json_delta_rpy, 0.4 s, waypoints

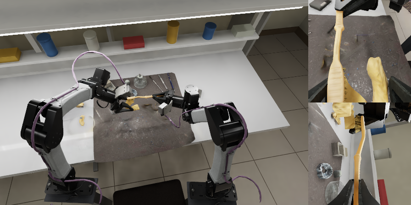R 398 -43 171, 28 95 -10, 24 3 97, 5. L 352 73 168, 2 -82 -57, -98 -12 13, 62. Camera -120 -38 924, 54 0 -84, 3 -100 2

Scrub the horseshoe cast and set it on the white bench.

{"right": {"position": {"x": -12.3, "y": 22.8, "z": -1.5}, "rotation": {"roll": 0.0, "pitch": -0.3, "yaw": 2.7}, "grip": 0.00}, "left": {"position": {"x": 1.1, "y": -0.1, "z": 1.8}, "rotation": {"roll": 0.3, "pitch": -4.3, "yaw": -2.6}, "grip": 0.24}}
